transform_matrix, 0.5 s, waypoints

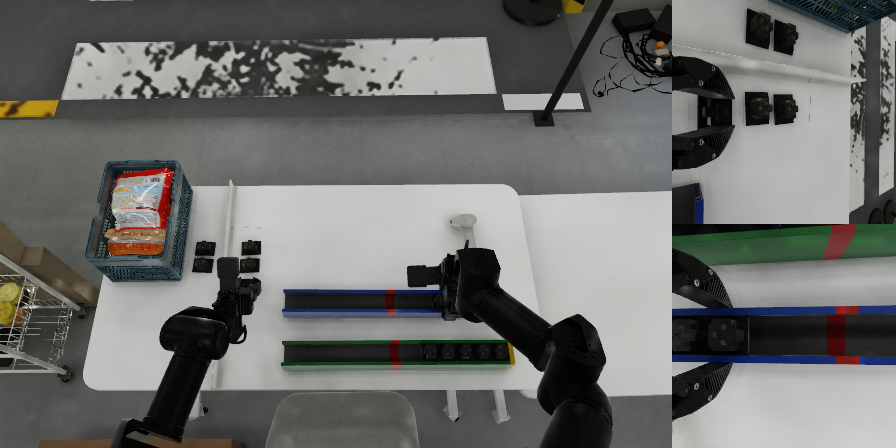R 485 -278 39, 0 0 -100, 100 -5 0, 62. L 557 245 52, 62 -2 -79, -3 -100 0, 32. Camera 70 6 1362, 45 0 -90, -4 -100 -1
right matrix: 0.046 0.999 0.001 0.485 0.999 -0.046 0.005 -0.278 0.005 0.001 -1.000 0.039; gripper: 0.062
left matrix: 0.787 -0.030 0.616 0.557 -0.022 -1.000 -0.021 0.245 0.617 0.003 -0.787 0.052; gripper: 0.032

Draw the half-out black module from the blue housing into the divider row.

right matrix: 0.048 0.999 0.001 0.485 0.999 -0.048 0.002 -0.278 0.002 0.001 -1.000 0.039; gripper: 0.021
left matrix: 0.787 -0.030 0.616 0.569 -0.022 -1.000 -0.020 0.248 0.616 0.002 -0.787 0.035; gripper: 0.000
